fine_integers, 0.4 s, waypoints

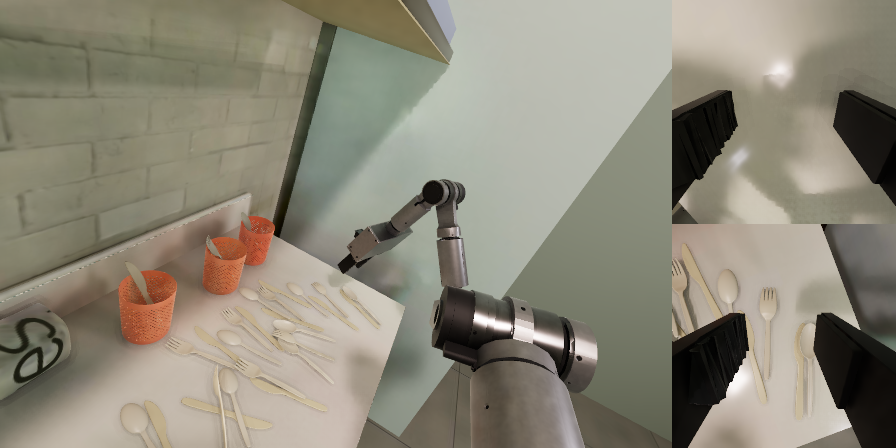R 559 -654 121, 39 -2 -92, -5 -100 0, 48. L 409 448 41, -27 3 -96, 96 -5 -27, 72. Base. Head -50 36. Camera 239 -31 575, 49 -74 -46, -70 -64 30
55922,-65450,12101,30692,-790,6235,4754,40916,44812,4101,-21224,-20065,2664,7200,0,0,0,-8706,6288

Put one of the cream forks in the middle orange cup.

59935,-63549,3758,31384,-1025,639,3853,40928,44801,4099,-21205,-20089,2657,7104,6,-6,-13,-8693,6288
